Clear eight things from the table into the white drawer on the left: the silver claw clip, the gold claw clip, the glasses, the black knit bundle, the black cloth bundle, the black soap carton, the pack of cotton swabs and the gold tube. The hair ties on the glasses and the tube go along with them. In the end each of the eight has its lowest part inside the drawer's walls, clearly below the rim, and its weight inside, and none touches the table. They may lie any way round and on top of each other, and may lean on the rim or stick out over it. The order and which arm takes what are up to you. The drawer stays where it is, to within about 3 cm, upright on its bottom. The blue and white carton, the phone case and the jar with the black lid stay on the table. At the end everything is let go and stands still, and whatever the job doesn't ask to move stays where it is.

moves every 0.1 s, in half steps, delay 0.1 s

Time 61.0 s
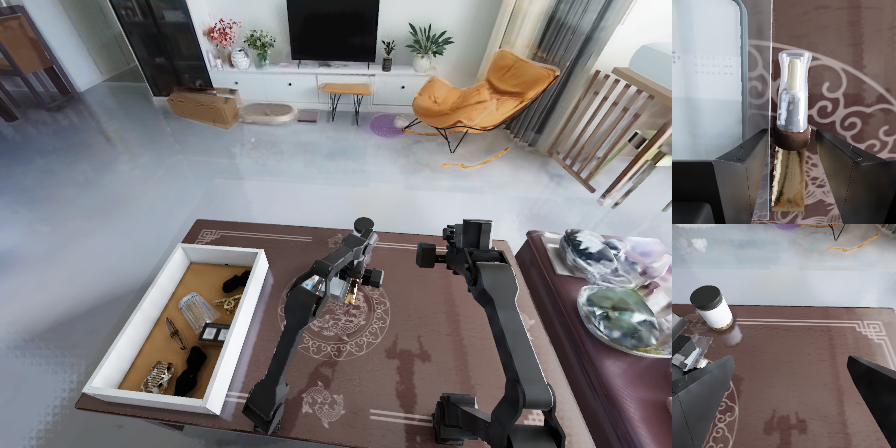C546 R571649372505563577600502493086 L512720390502599511596501472037

L500506500500500500463
L500502500500500500463
L500500500500500500479
L500502500500500500482
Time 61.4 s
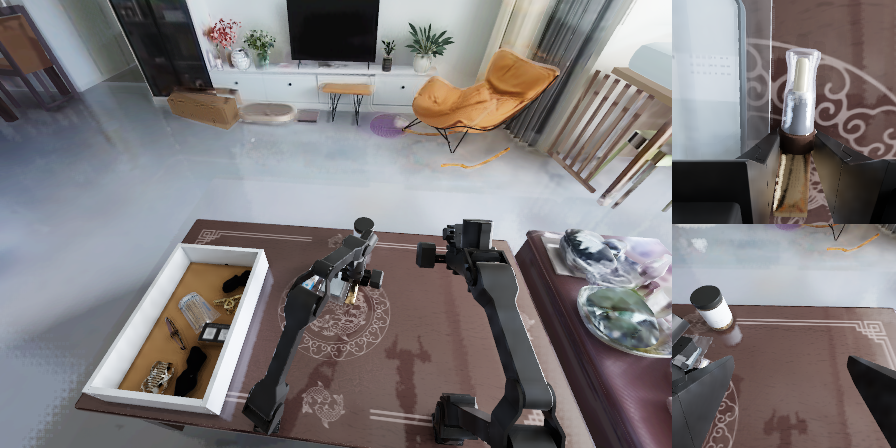C546 R571649372505563577600502493086 L512721390502599511596501472019

L500500500500500500482
L500502500500500500482
L498484499
L496466498
L480440500500498500490
L462424500500496500490
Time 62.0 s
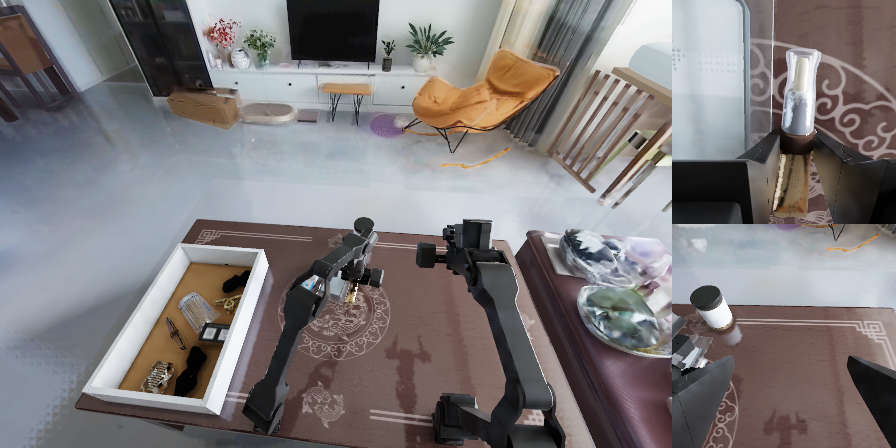C546 R571649372505563577600502493086 L512717390502599510596501472019

L452434500500494500490
L452454500500494500490
L470480499
L489494499
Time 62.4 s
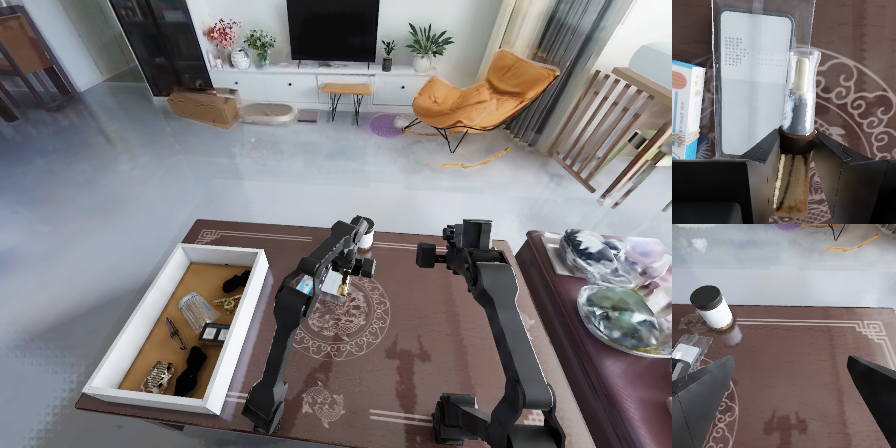C546 R571649372505563577600502493086 L502705390501599510597501476019

hold
hold
hold
hold
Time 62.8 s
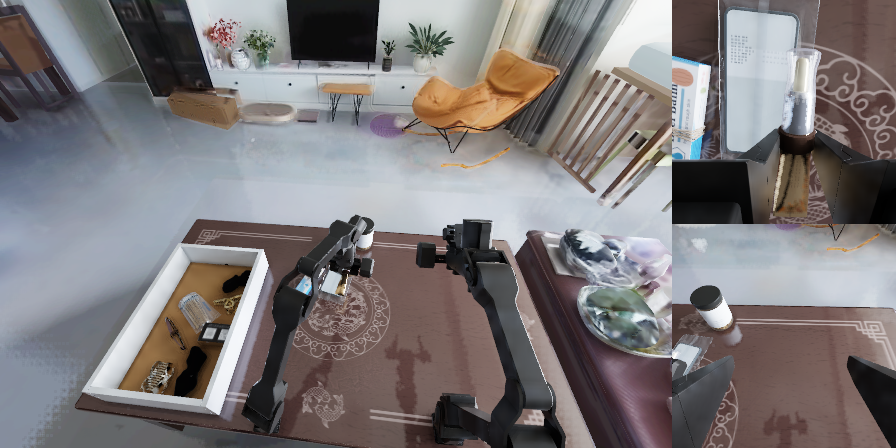C546 R571649372505563577600502493086 L502705390501599510597501476019

L469484501500496500490
L438472500500490500490
L394460500502482501490
L367456498502478501490
L351458499499474502490
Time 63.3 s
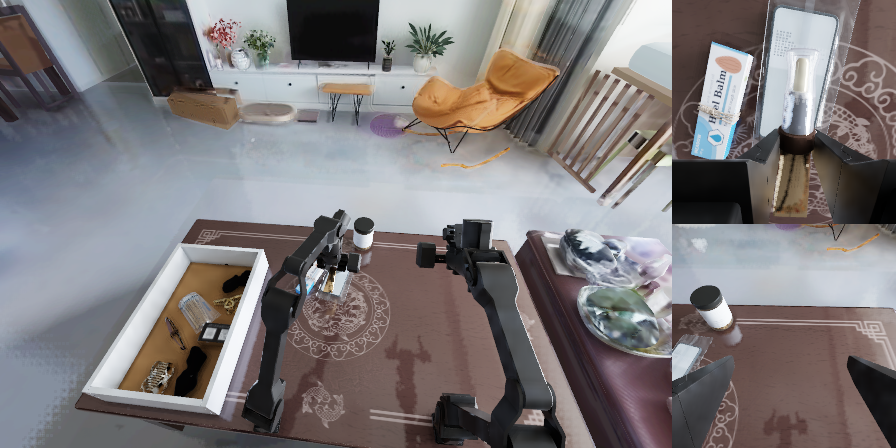C546 R571649372505563577600502493086 L484698390501599511599501486019

L349462498499472502490
L350470497500470500490
L350472497500470500490
L346476499502468501490
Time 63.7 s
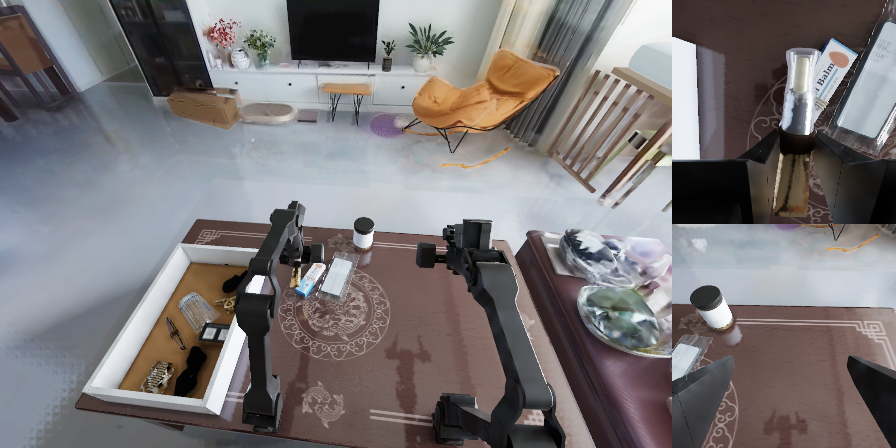C546 R571649372505563577600502493086 L454691390498599510600501507019

L349480498502468501490
L349486498504468500490
L349490498504468502490
L346496499504470502490
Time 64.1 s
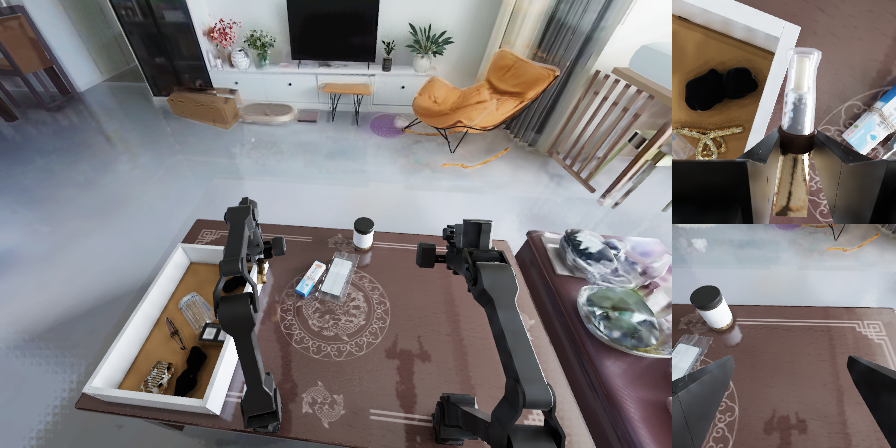C546 R571649372505563577600502493086 L427688390496599512596501526019

L346502499504472502490
L351516499502474501490
L351528499500474500490
L369558501500478500490
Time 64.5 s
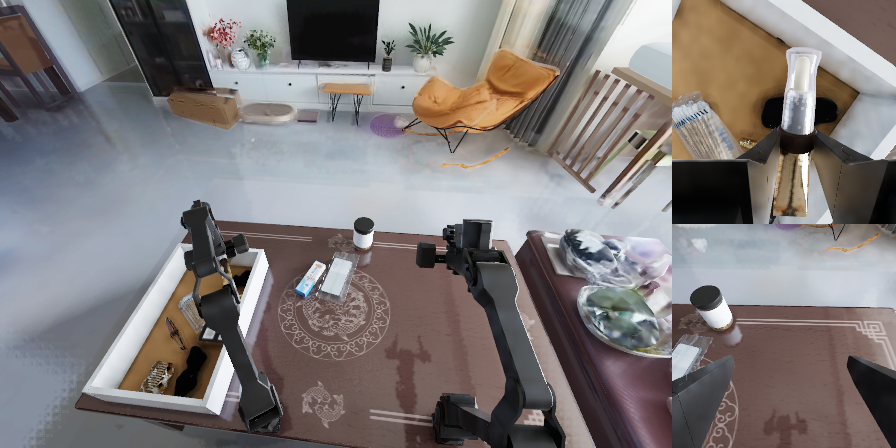C546 R571649372505563577600502493086 L396690391492599512589501545019

L386582503502480501490
L428596502498486499490
L462594500497490497490
L489576504
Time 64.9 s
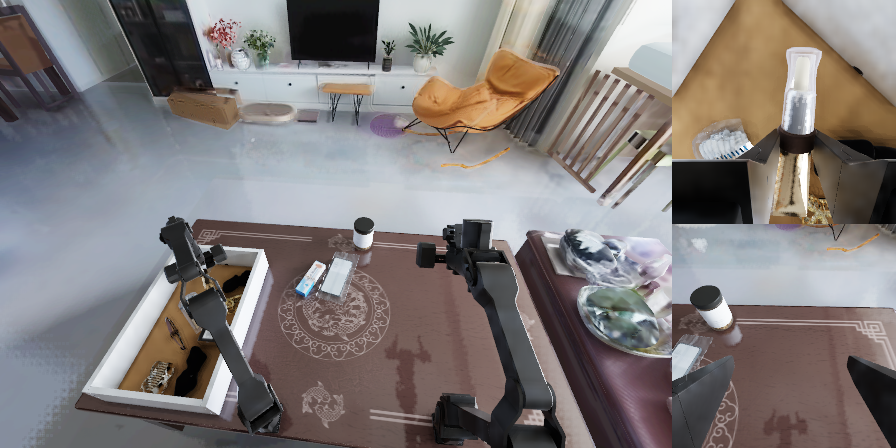C546 R571649372505563577600502493086 L377707390492599510583501555019

L497560503497498497490
L497540501
L498530499496500498490
L499518497498500499526
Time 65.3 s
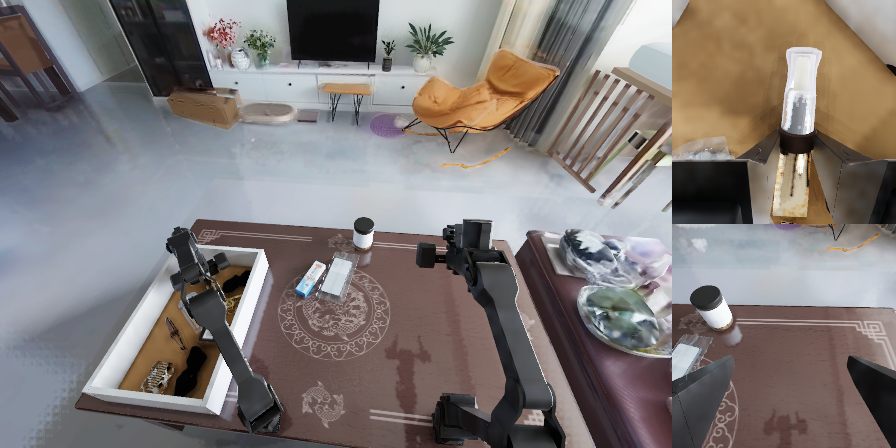C546 R571649372505563577600502493086 L377718391493599508583501556019

L498508499500500500526
L500504500500500500524
hold
hold
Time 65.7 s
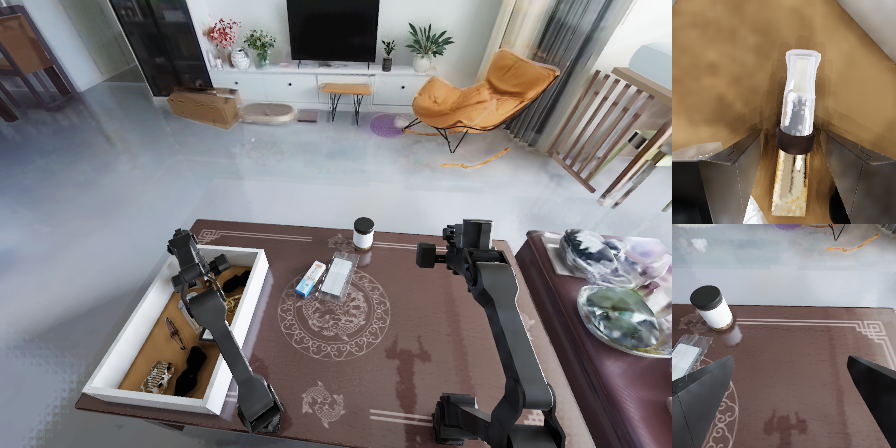C546 R571649372505563577600502493086 L377720391494599508583501556044

hold
hold
L498482499
L501462498504500502500
L501424498510500507500
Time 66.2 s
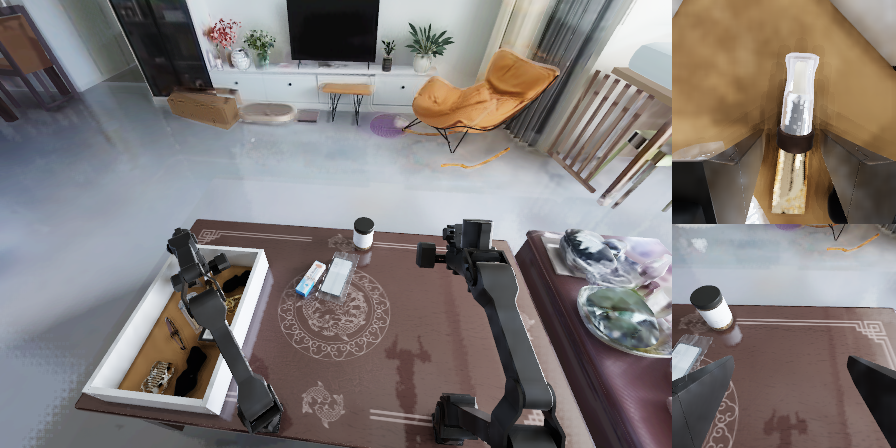C546 R571649372505563577600502493086 L377716390494599508583501556043

L501396498516500512500
L503374495516500512500
L508370488513500510500
L516370479516500512532
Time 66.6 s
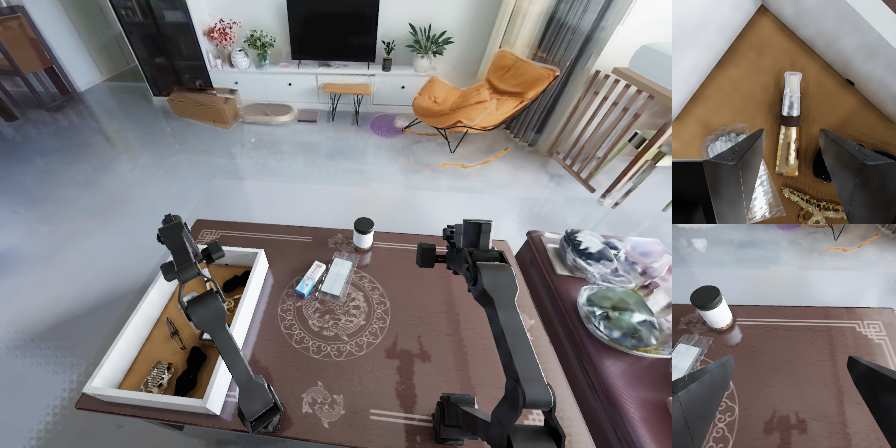C546 R571649372505563577600502493086 L377697390486597518583501556043

L524372467521500516532
L528404464515500511530
L523436464505500504509
L515472478498500499506
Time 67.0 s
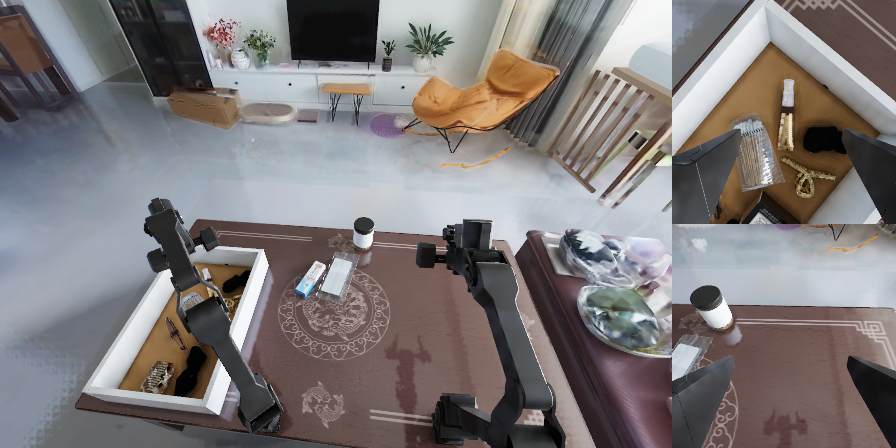C546 R571649372505563577600502493086 L381674385479594528583501556084

L505492494
hold
hold
hold
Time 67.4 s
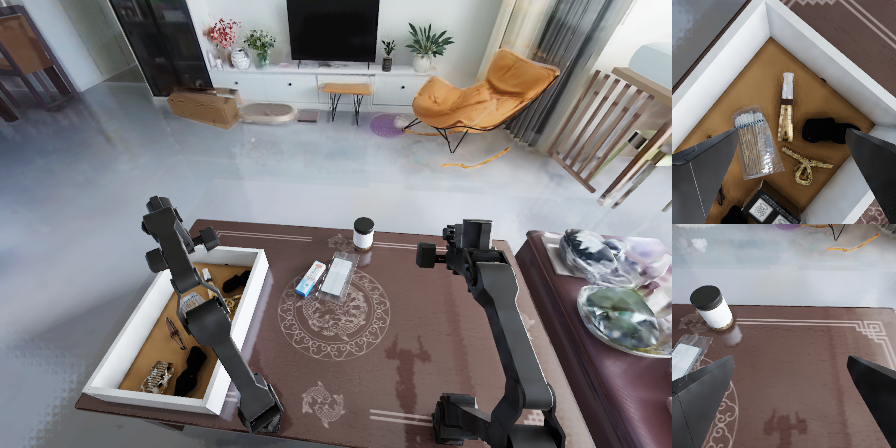C546 R571649372505563577600502493086 L382672383480594528583501556086

hold
hold
hold
hold
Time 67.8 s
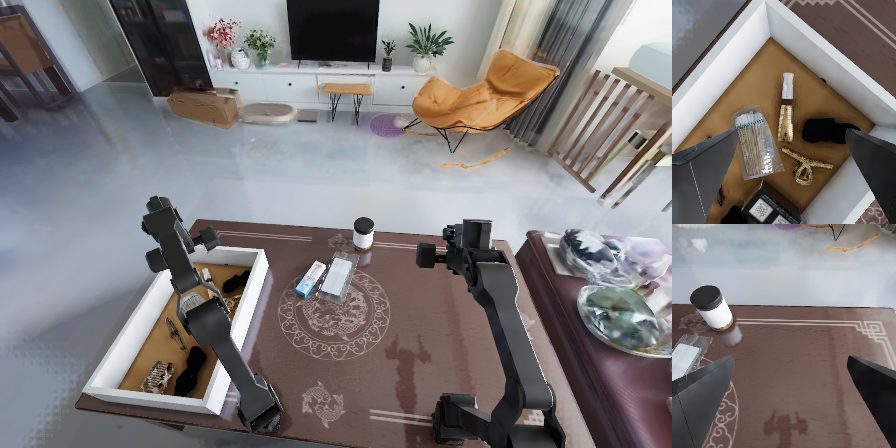C546 R571649372505563577600502493086 L382672383480594528583501556086

hold
hold
hold
hold
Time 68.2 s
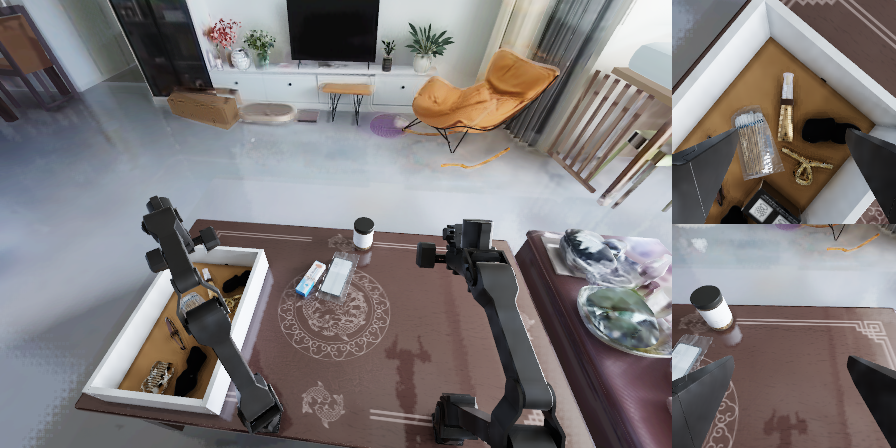C546 R571649372505563577600502493086 L382672383480594528583501556086

hold
hold
hold
hold
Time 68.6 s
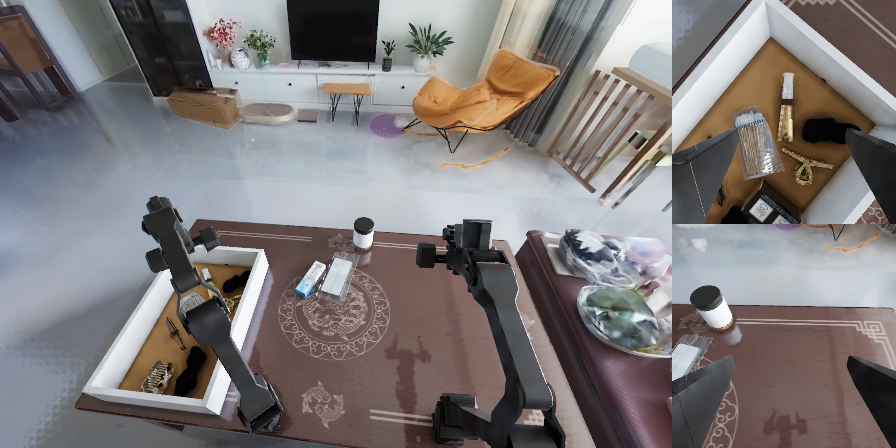C546 R571649372505563577600502493086 L382672383480594528583501556086

done
